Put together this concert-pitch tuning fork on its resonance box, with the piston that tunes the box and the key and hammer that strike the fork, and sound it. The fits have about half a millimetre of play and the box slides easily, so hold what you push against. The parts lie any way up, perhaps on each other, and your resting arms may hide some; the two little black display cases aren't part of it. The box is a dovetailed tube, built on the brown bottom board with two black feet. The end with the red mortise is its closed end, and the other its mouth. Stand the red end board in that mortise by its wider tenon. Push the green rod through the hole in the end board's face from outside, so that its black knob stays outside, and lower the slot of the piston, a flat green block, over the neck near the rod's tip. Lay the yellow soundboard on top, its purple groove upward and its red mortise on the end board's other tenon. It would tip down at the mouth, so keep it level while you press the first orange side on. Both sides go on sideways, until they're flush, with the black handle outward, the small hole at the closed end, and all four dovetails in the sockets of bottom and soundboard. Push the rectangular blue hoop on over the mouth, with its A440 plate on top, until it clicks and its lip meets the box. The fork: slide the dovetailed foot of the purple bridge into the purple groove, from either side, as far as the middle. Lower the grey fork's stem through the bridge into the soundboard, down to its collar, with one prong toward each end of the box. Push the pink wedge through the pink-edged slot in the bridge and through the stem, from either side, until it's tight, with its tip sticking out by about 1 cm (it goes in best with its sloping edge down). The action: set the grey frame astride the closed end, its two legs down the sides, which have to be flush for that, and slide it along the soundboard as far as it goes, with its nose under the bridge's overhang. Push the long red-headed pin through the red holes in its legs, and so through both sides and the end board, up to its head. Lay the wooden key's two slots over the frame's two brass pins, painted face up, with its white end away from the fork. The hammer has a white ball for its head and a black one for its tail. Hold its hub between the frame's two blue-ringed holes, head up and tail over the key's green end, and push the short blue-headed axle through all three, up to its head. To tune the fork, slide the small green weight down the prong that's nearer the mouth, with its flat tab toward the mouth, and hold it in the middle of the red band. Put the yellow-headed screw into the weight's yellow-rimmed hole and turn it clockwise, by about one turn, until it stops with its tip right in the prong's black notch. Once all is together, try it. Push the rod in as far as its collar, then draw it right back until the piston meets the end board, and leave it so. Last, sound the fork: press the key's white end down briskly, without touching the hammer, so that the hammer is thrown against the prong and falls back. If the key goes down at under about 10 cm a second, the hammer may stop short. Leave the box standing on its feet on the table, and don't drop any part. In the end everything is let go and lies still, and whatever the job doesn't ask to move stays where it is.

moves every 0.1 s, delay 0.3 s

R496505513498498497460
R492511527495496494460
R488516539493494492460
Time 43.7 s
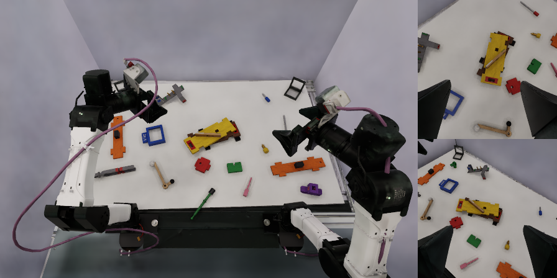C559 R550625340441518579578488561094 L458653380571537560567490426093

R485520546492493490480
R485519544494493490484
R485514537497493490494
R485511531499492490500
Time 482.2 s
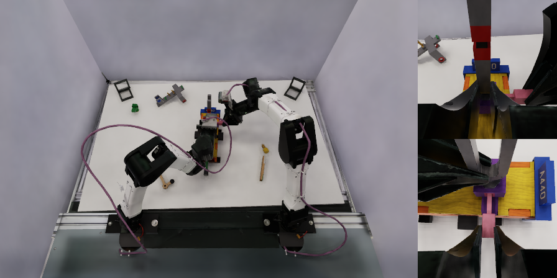C559 R513716401418557501503502600016 L500706402508491599600501492014

R487500502
R489500502
R490501501
R491501502502500498490
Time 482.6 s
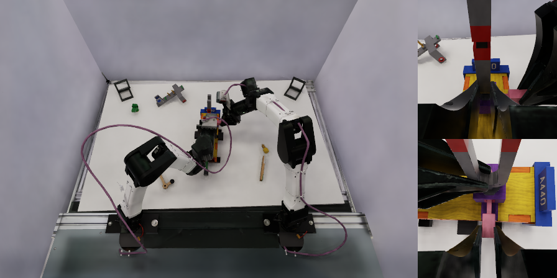C559 R511716402418557501503502600016 L500706402508491599600501492014

R491500502503499498490
R491500502503499498490
R491501501503499498490
R492501501503499498490
R494501501
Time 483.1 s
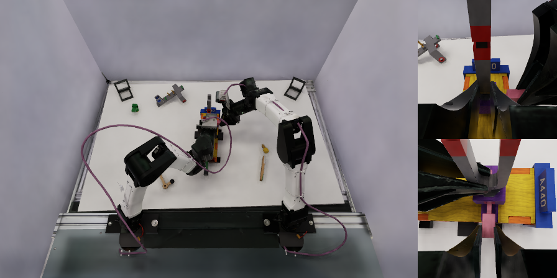C559 R511716402418557501503503600016 L500706402508491599600501492014

R495501501
R496501501 L502500500
R497501501 L503500500
R497501501 L503500500
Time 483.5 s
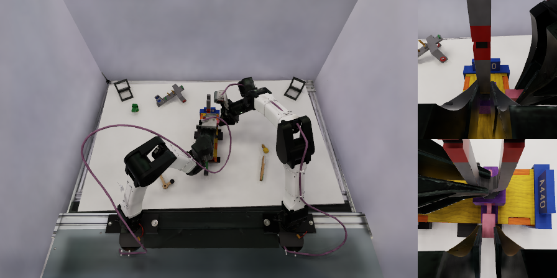C559 R509716402419558501503501600016 L499706402506492599600501494014

R498501501 L503500500
R498501501 L504500499
R498501501 L504500499
L504500499
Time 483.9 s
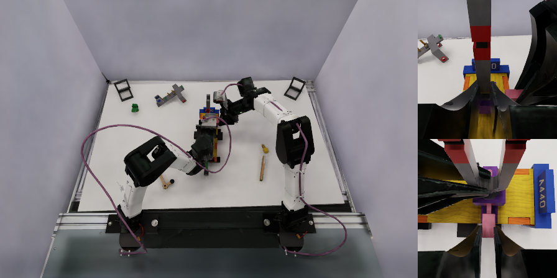C559 R509716402419559502503501600016 L499706402506492599600501494014

L503500500
L502500500
L504500500
L505500500
L507500500
L508500500
L509500500
L510500500
L509500499
L509500499
R499501498 L507500499
R499501498 L504500499
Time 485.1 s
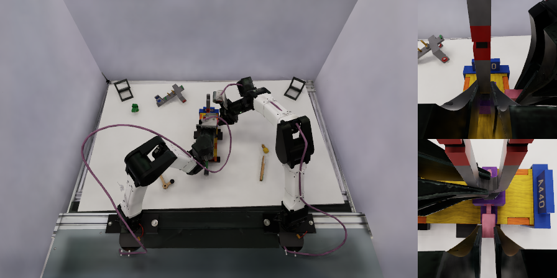C559 R509716402419559502503500600016 L499706403505491600600501495014

R499501498 L502500499
R499501498 L500500499
R497501498
R493501498
R491501499 L502500497500503500490
R488501499 L502500497500503500490
R488501498 L502500497500503500490
R489501497 L503500497500503500490
R490501496 L504500496500504500490
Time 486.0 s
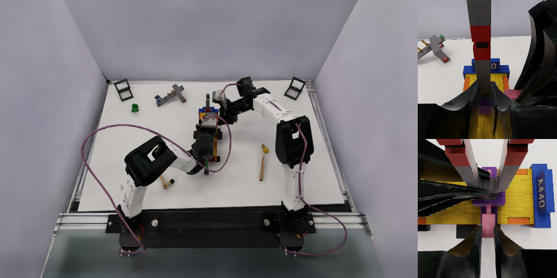C559 R508716403419559503503499600016 L498706403504491600600501496014

R491501496 L505500496500504500490
R494501496 L505500496500503500490
R498501496 L505500497
R500501496 L506500497
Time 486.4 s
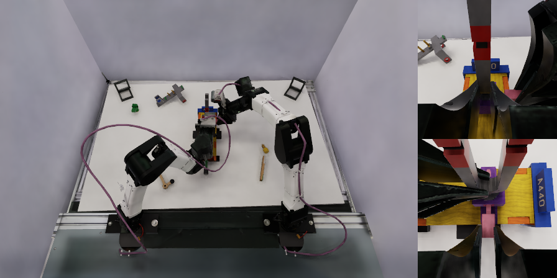C559 R507716403420559503504500600016 L498706404504491600600501496014

R503501496 L506500497
R506501496 L505500497
R506501496 L505500497
R506501496 L505500497
R506501495 L505500498
R506501495 L505500498
R506501495 L505500498
R506501496 L505500498
R506501495 L505500498
R506501495 L504500498
R506501495 L504500498
R506501495 L504500498
R506501496 L504500498
R506501495 L504500498
R506501495 L504500498
R506501496 L504500498
R505501495499499502522 L504500498500502500538
R506501495499499501522 L504500498500502500538
R506501495499499501520 L504500498500502500535
R509500497 L490500503500495499500
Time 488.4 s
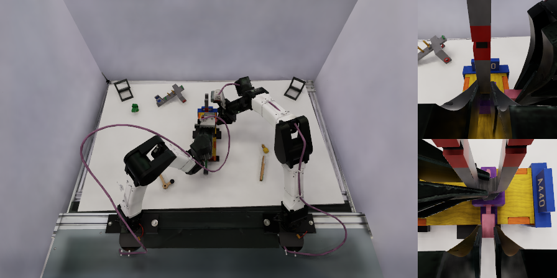C559 R507716403420559503504499600016 L498706403505491599600501495015

R507497498 L489497505500494498500
R506497498 L489496505501494498500
R506497498 L490496505501494498500
R508491499 L490496504501494499500
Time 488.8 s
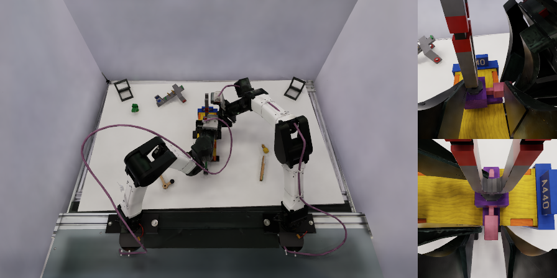C559 R507717402419559502502499600036 L502707401512492599599503488050

R511485500 L490496504501494499500
R514479502 L489496504501494499500
R515472505 L490497504501494499500
R519467507 L490497504500494500500
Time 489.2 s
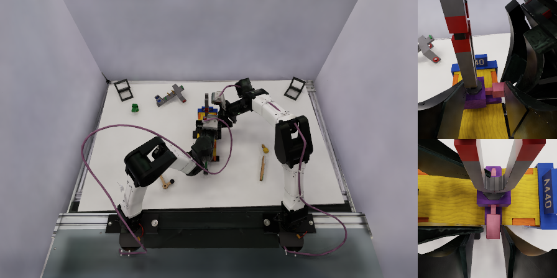C559 R507717401419558500501501600036 L502707401513492599599502487051

R522466507502502499500 L492498504500495500500
R531473506503508499500 L494499503500497501500
R539479506504514499500 L496500502
R547489505505521499500 L497501501
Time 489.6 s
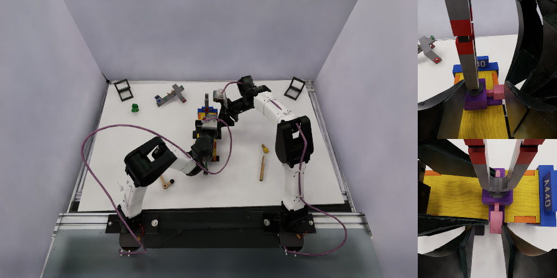C559 R509713401418557498500503600036 L501706402511491599599500489051

R550496509506526499500 L498501501
R549502515507530499500 L495496490
R549505521508532498500 L492491479
R550506524509534497500 L492487467
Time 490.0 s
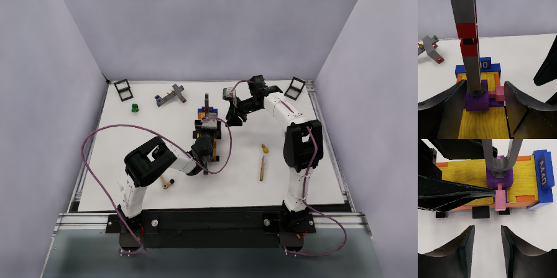C559 R520709397417555507511505599036 L501706402509491599600500491051

R552505526509535497500 L493489459
R553503526510536497500 L485495462498500502500
R554502526510536497500 L471501470497500504500
R555502526509537498500 L458508486495498503500
